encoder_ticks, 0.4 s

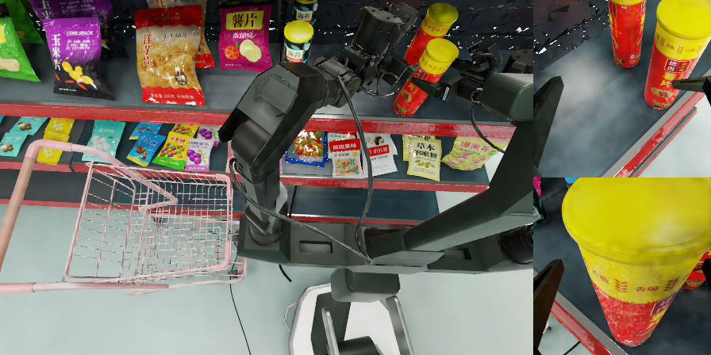R joints 41 99 -45 -40 -3 -3, 354 -50 154, 74 60 -29, 63 -78 -2, 105. L joints -43 86 -56 -12 1 5, 324 75 230, 71 -60 -36, -66 -75 -5, 105. Camera -204 308 693, 41 4 -91, 7 -100 -1
2511,3171,1540,1591,2014,2016,105,1563,3029,1409,1909,2060,2104,105

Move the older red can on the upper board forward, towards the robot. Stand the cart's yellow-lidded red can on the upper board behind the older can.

2519,3032,1603,1668,2006,2017,106,1563,3029,1409,1909,2060,2104,106
